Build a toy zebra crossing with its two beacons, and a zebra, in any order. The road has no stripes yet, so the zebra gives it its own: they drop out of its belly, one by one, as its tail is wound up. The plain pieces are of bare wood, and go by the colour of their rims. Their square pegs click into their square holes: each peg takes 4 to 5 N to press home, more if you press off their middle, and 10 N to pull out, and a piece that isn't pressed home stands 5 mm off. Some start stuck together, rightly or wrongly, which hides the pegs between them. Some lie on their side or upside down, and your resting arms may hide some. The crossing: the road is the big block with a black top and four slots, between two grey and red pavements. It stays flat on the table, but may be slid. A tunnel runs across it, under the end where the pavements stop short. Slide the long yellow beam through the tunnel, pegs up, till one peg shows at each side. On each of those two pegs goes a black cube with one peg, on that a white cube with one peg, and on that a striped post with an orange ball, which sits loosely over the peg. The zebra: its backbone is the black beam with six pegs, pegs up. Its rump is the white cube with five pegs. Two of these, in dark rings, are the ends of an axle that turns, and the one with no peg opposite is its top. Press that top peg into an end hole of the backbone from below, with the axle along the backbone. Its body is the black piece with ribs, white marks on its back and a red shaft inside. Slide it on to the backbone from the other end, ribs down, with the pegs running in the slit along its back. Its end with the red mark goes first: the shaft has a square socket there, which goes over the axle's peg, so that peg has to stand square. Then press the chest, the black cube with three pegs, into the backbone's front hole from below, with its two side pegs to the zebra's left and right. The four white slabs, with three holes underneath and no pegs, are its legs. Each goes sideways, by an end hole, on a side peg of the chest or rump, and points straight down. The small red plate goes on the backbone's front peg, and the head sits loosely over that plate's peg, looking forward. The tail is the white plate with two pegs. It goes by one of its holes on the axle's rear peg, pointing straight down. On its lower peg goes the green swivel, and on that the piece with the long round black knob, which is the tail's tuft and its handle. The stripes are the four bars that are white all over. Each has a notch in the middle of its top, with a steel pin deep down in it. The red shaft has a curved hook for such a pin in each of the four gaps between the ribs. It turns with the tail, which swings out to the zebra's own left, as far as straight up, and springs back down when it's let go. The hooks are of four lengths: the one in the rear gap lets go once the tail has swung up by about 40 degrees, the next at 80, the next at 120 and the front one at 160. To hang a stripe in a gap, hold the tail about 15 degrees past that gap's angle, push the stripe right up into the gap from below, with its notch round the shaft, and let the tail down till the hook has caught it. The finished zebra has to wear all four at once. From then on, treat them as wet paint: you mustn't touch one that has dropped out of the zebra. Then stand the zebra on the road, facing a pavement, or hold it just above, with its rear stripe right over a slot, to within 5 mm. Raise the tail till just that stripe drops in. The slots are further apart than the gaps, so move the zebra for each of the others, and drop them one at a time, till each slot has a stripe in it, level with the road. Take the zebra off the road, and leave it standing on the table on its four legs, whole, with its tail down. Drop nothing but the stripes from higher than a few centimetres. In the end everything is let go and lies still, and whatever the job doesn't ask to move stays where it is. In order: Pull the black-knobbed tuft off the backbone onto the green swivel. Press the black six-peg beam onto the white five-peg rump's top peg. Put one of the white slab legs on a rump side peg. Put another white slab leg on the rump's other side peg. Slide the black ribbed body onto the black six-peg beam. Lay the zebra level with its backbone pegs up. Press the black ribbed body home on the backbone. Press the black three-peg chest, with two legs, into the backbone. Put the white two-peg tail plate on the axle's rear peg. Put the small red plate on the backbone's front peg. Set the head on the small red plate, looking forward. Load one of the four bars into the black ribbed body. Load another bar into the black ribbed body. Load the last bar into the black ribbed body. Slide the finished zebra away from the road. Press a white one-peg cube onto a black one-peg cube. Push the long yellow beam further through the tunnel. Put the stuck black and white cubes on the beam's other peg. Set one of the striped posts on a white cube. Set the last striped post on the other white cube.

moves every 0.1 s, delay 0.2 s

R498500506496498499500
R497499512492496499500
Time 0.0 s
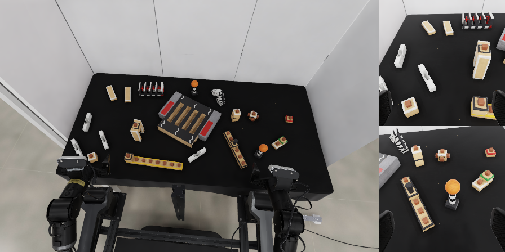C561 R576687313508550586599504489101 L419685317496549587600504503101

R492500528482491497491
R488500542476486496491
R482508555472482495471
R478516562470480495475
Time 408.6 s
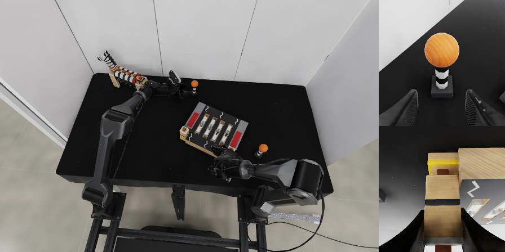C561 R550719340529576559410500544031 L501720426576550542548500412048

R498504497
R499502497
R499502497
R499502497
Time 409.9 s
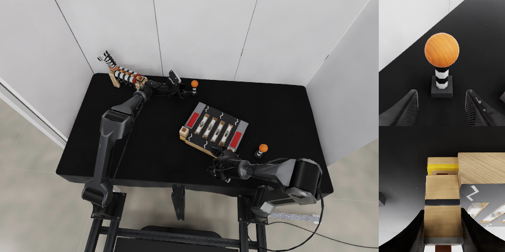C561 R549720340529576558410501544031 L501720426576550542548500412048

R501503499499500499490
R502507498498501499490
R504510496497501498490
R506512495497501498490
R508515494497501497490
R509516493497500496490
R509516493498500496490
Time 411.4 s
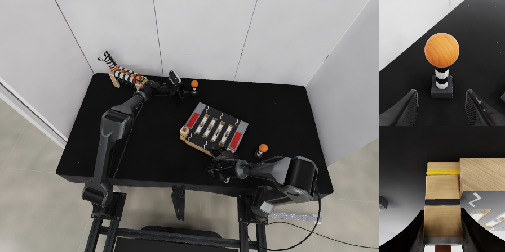C561 R549722339531577556411502546031 L501720426576550542548500412048

R507512494498499499490
R506511495498499497490
R504507497499498497490
R502503500499498498490
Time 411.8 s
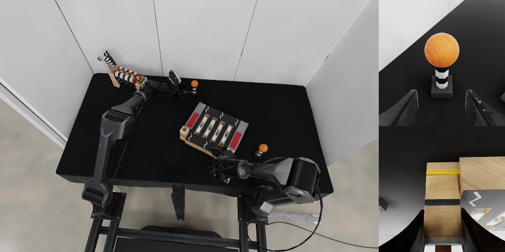C561 R549722339529577556411500546031 L501720426576550542548500412048

R501500502500499498490
R500498503501499499490
R500498503
R500497504
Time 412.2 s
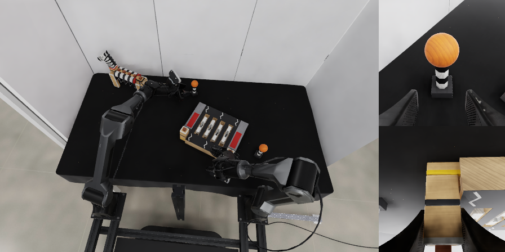C561 R549722339529577557411500546031 L501720426576550542548500412048

R499498503
R499498503
R499498504
R499498504
R499498503
R499498503
R499498503
R499498502
R499499502
hold
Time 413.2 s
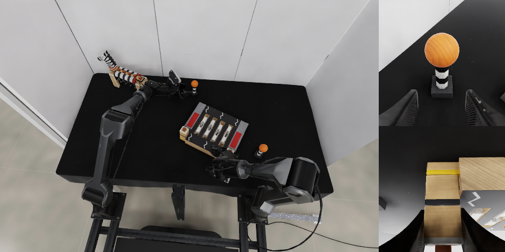C561 R549721339529577557411501545031 L501720426576550542548500412048

hold
L503502502
R501500501 L507503504
L514506508500500499500
R502500500 L520511510
R502501500501499499516 L523516511
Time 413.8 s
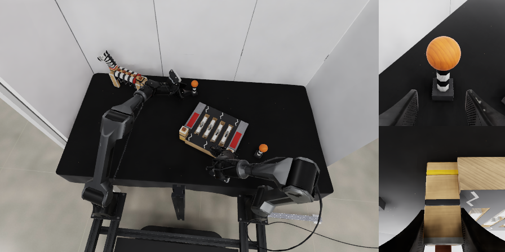C561 R549721340529577557411500545031 L503720427576549542549500413048

R502501500501499499516 L522518510
R502501500501500499514 L517516508
R504500500 L513513506
R506494502 L508509504
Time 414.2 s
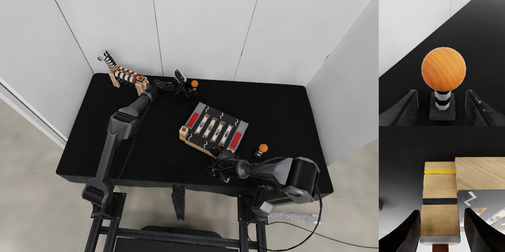C561 R548721340528577557410500544045 L510724430577549542548499413048

R507487504 L505507503
R508474509 L503505501
R508463514501502500500 L502505500
R511452521502507505500 L502505499
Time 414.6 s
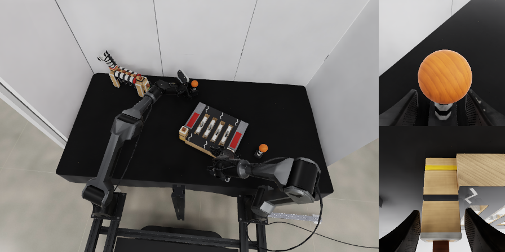C561 R549719341528576558410501543046 L511725432576549542549499413048

R514445525503511508500 L502505499
R522446529504521514500 L502505498
R529450529505529518500 L501504498
R536464524505537521500 L501502499
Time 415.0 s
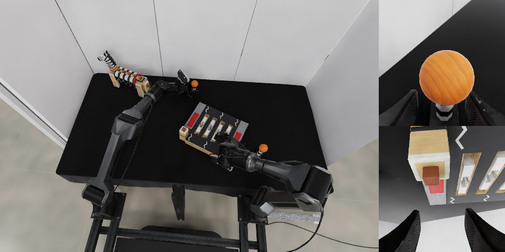C561 R552703350528576558415492552046 L511726432576549542549499413048

R539475519505541523500
R540487513504544524500
R538494509504545524500
R535501505503546523500
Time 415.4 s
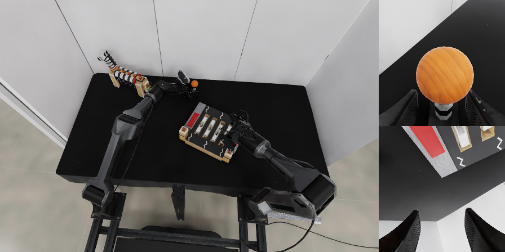C561 R564693358533580550448471580046 L512727432576550542549500413048

R533505503503546523500
R531509500503547523500
R529511498503547522500
R527512496503547522505
